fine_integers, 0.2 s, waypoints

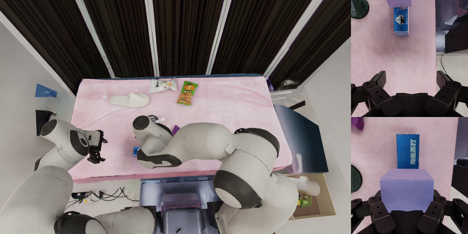R 363 166 103, -2 0 -100, -100 2 2, 65. L 335 392 184, 0 -26 -97, -100 2 0, 85. Camera 60 45 1087, 44 -3 -90, -6 -100 0
36261,16589,10315,21966,-22337,-206,6452,33487,39206,18434,20612,-20979,2731,8479

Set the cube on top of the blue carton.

36210,16752,10057,21982,-22385,-119,2441,33488,39206,18429,20647,-20967,2725,8487
